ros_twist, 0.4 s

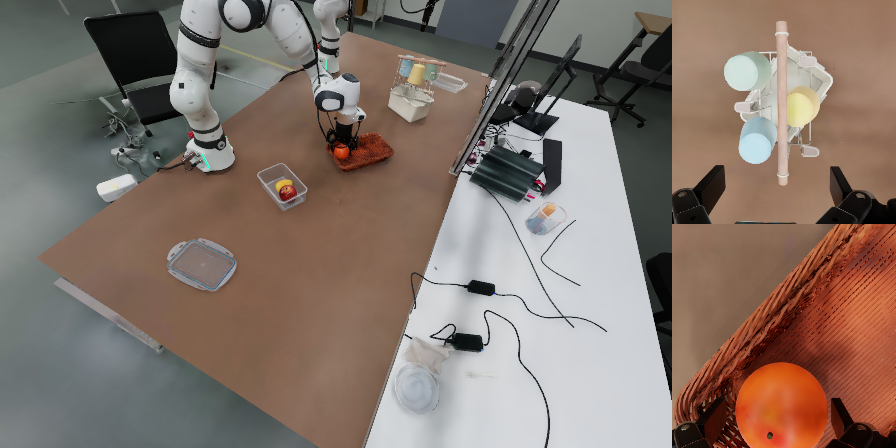R 458 -211 35, -1 0 -100, 99 15 -1, 88. L 572 373 417, 0 0 -100, 12 -99 0, 88. Camera 852 -1168 868, -22 55 -81, 89 45 7

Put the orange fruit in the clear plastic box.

right_twist: {linear: {x: 0.001, y: 0.000, z: 0.000}, angular: {x: 0.00, y: 0.00, z: -0.01}}
right_gripper: {position: 0.032}
left_twist: {linear: {x: 0.000, y: 0.000, z: 0.000}, angular: {x: 0.00, y: 0.00, z: 0.00}}
left_gripper: {position: 0.088}
